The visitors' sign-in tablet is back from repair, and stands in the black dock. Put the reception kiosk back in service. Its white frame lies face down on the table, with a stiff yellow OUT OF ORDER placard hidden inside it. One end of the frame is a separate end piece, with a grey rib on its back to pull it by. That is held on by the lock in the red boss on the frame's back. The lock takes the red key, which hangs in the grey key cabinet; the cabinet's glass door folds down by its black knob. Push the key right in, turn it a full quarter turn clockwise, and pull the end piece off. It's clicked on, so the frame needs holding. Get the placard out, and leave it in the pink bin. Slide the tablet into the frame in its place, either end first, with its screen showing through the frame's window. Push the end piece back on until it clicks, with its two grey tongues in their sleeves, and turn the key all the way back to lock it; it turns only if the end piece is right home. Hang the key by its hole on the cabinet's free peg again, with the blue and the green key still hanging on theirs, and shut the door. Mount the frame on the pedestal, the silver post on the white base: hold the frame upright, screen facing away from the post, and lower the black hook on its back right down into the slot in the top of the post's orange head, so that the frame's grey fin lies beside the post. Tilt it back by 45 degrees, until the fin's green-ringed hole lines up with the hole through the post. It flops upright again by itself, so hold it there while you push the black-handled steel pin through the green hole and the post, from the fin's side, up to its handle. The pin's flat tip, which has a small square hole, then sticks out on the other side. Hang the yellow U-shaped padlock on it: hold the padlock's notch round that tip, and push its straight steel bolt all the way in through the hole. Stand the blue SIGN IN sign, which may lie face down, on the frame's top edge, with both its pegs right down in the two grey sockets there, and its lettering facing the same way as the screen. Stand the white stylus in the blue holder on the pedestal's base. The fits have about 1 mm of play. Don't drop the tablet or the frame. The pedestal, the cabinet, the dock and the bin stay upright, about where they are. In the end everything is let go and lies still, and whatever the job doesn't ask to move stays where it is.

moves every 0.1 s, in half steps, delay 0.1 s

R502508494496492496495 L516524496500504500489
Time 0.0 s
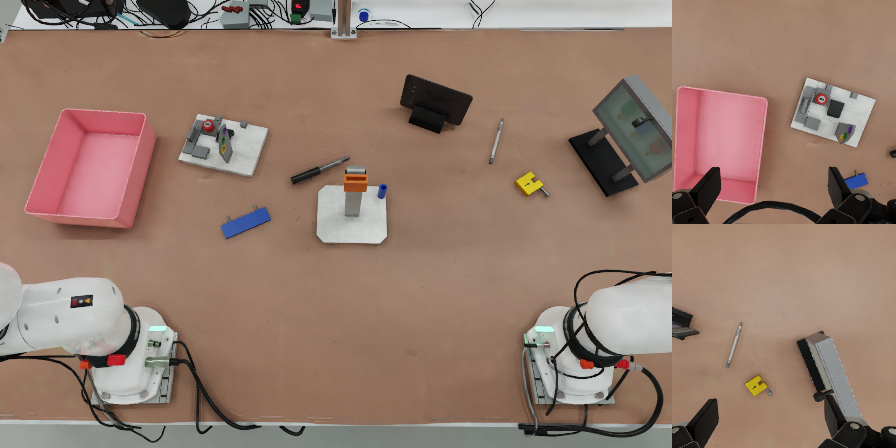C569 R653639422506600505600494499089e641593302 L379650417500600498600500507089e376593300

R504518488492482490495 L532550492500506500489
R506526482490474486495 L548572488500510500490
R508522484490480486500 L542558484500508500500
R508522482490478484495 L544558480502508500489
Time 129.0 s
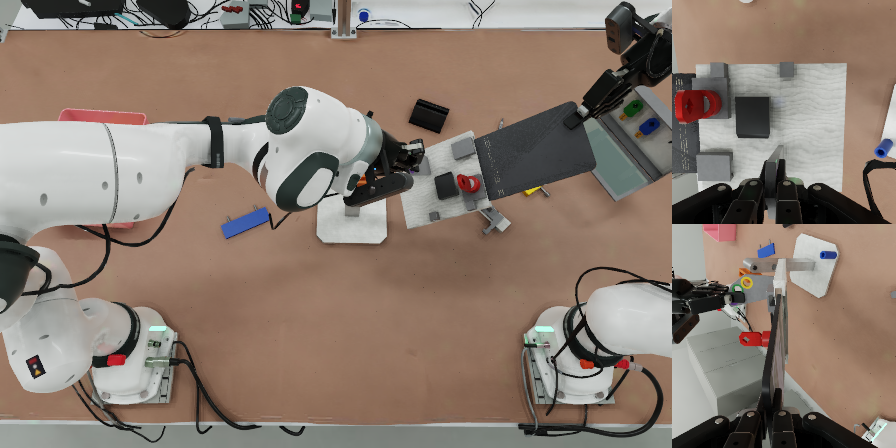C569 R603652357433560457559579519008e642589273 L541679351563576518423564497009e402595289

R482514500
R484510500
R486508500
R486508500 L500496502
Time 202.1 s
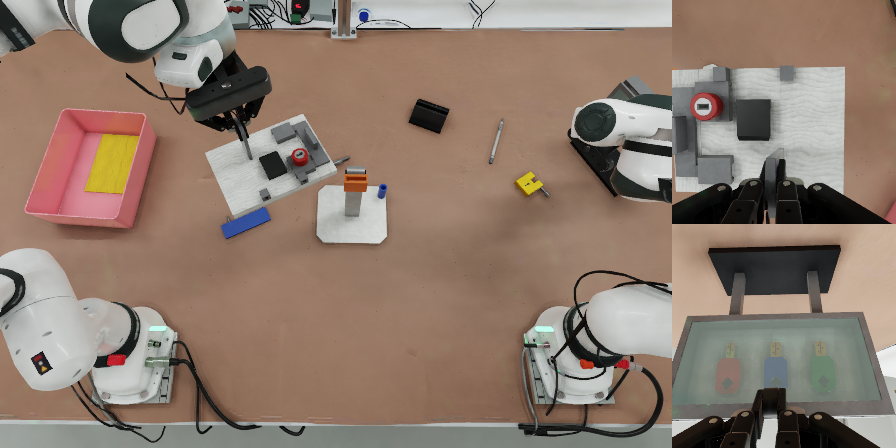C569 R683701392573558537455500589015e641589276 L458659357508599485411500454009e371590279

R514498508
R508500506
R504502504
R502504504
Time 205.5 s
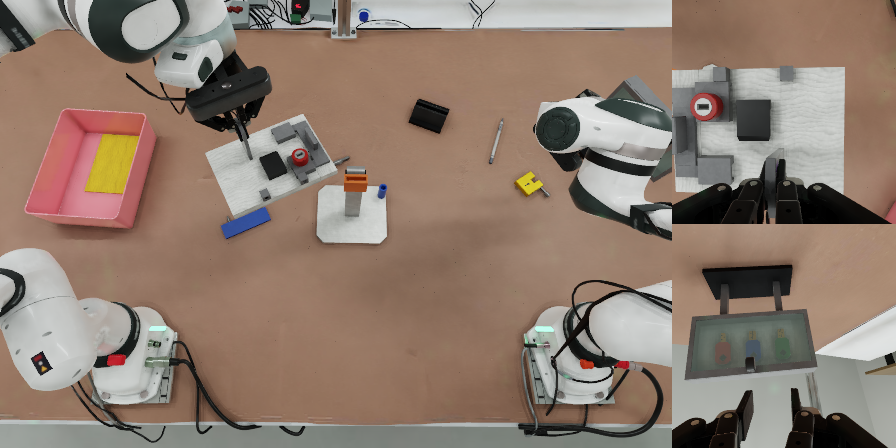C569 R649681384570553548449490586036e642592254 L458659357508599485411500454009e371590279

R426444464522494500500
R426444464524494502500
R452456470518498500500
R452456472520496502500
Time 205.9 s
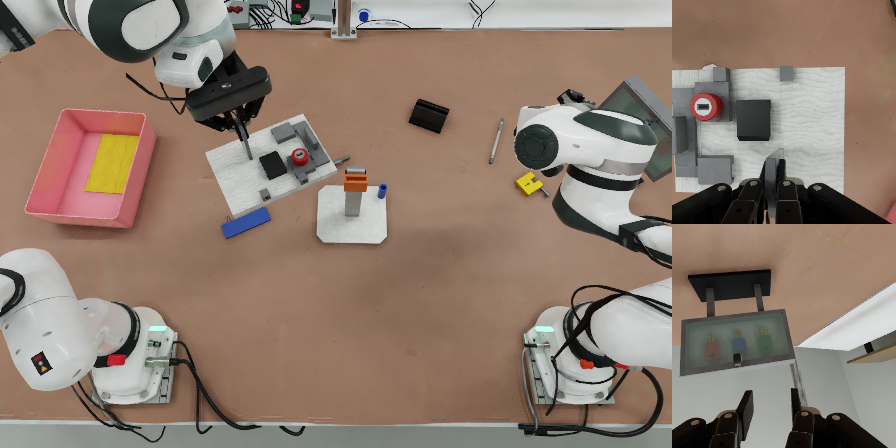C569 R637676382567550555446483582036e643593250 L458659357508599485411500454009e371590279

R446458476520496502500
R434454476522494504500
R448458478520496502500
R442458478520496504500
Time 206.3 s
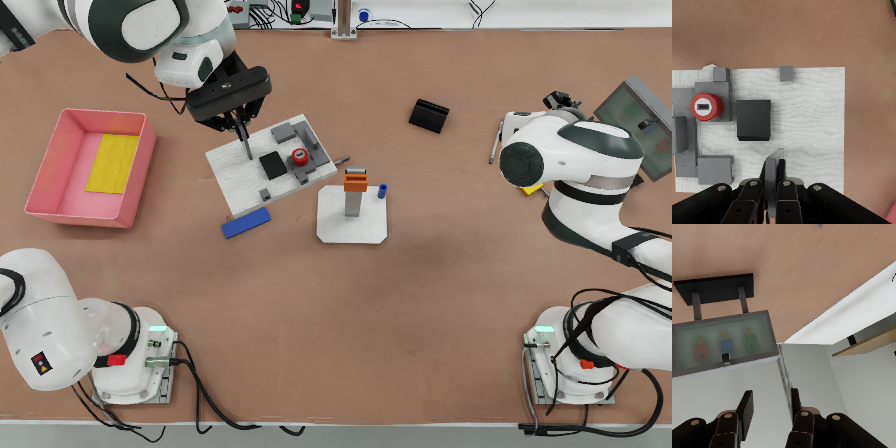C569 R625671379564546562442475578036e644594247 L458659357508599485411500454009e371590279

R438458480520496506500
R428456478522494506500
R448462482518496504500
R446464482518494506500
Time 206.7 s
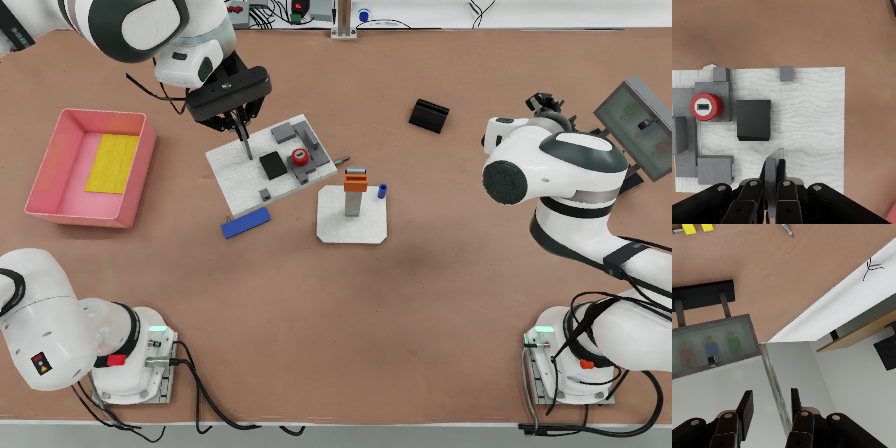C569 R615668378560543568439469573036e645595246 L458659357508599485411500454009e371590279

R440466482520494508500
R428464480522492510500
R444468482518494508500
R440470482516494508505
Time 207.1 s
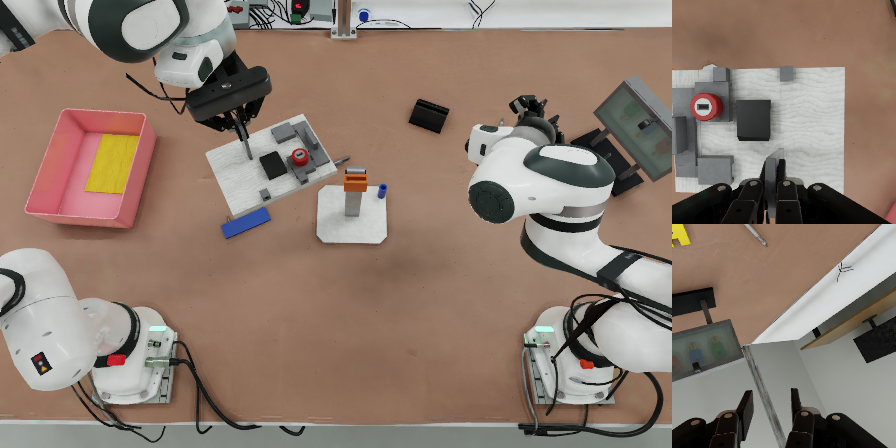C569 R603664375553539575436460566036e645595245 L458659357508599485411500454009e371590279

R436472482516494510505
R424470482518492512505
R442476486516494510500
R436480486514494510500
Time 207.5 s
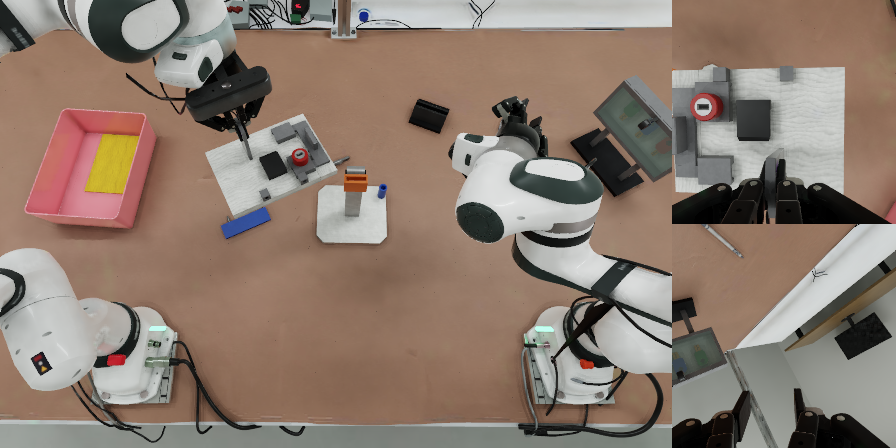C569 R592661373547536581434453559041e645596244 L458659357508599485411500454009e371590279

R430484486514494512500e492492520
R416484486516490514500
R432490492512492510500
R430490492512492510500
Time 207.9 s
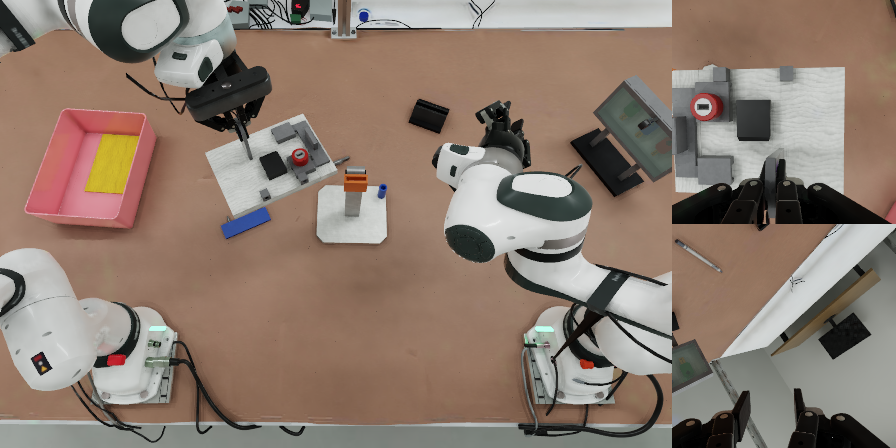C569 R581659369540534585434446552041e644595244 L458659357508599485411500454009e371590279

R424488494514490512500
R412486492516488514500
R428486498514490510500
R424486498514488512500
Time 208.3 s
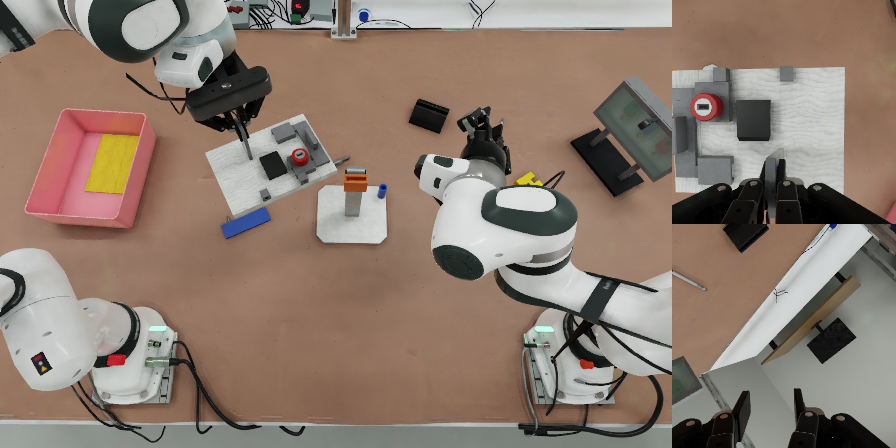C569 R572658366534533588435440547041e643595245 L458659357508599485411500454009e371590279

R418486498516486514500
R404486494516482516500
R422490498514486512500
R420492496512484514500
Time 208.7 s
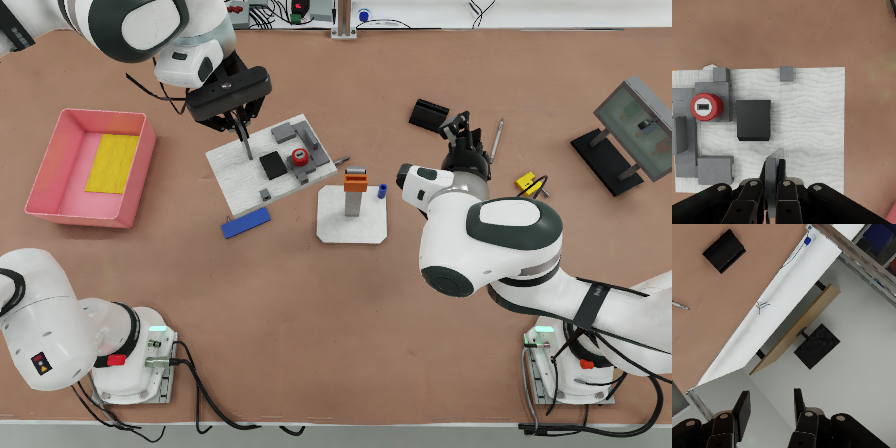C569 R561657363526530592437434540041e641594247 L458659357508599485411500454009e371590279

R416492494512484516500
R404490490514482518500
R422492494512484514500
R418494492512484516500
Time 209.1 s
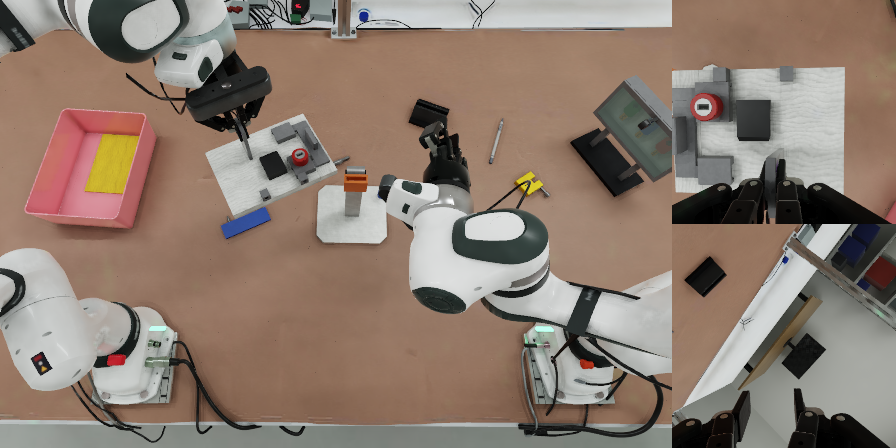C569 R550657360517528594439428533041e639594249 L458659357508599485411500454009e371590279

R412496492510482518500
R402496486510480522500
R422496492508484516500
R420498490508484518500
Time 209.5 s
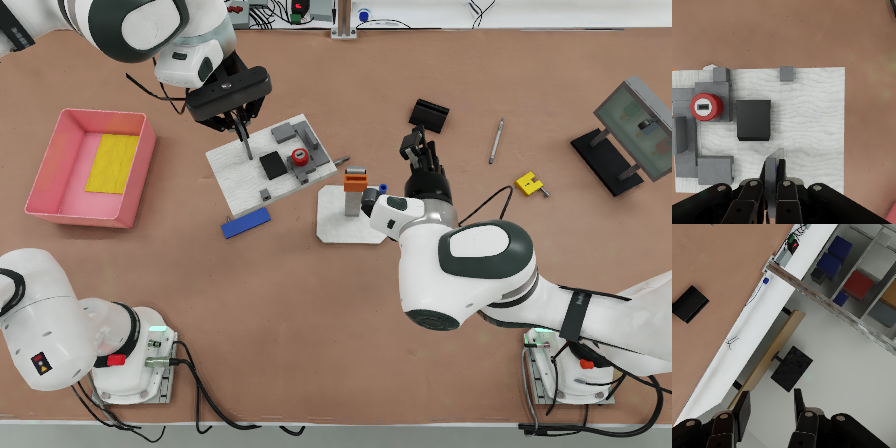C569 R538657355506526596443421525041e637593251 L458659357508599485411500454009e371590279

R416498488508482520500
R404500482508478524500
R422500490506482520500
R420502488504482520500
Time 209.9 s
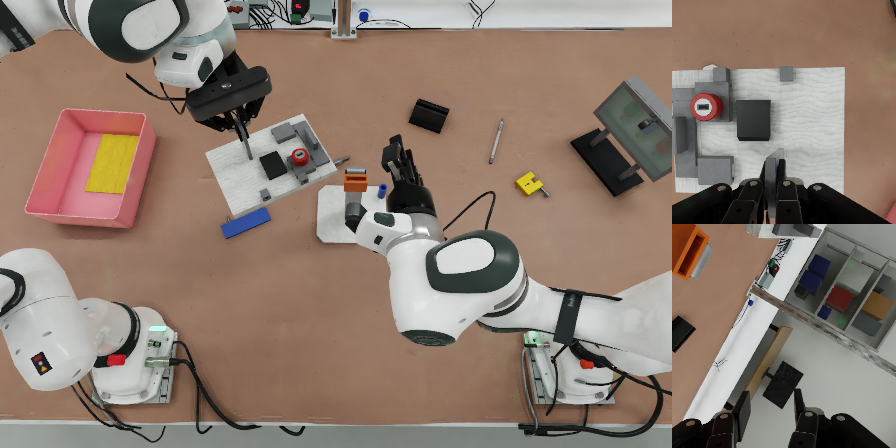C569 R527657350495525597449416519041e634592254 L458659357508599485411500454009e371590279

R416502486504480522500
R404504478504478526500
R424504488504482520500
R424508486502482520500
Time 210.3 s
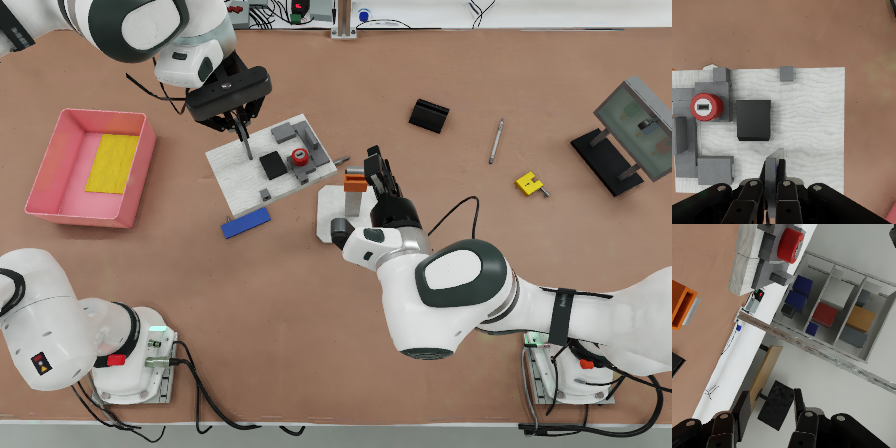C569 R516658345484523596456411514041e632592257 L458659357508599485411500454009e371590279

R418510482500480522500
R410510476498476526500
R404518470496474530500
R404524468494472530500
